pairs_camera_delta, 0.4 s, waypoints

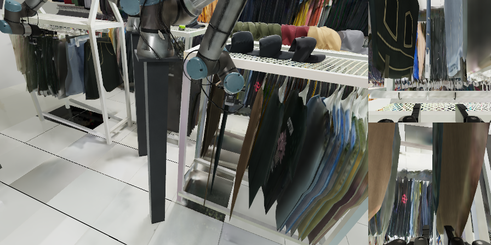R 246 -181 1053, 19 -11 98, -97 -18 17, 21. L -965 -664 1475, 38 -29 88, -91 -26 31, 45. Camera 197, 7 -85 -51

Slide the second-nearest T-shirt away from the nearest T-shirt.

R: position x=+2 y=+6 z=+19 rotation rx=-0.2 ry=-0.1 rz=+0.0 grip=-1 | L: grip=-1
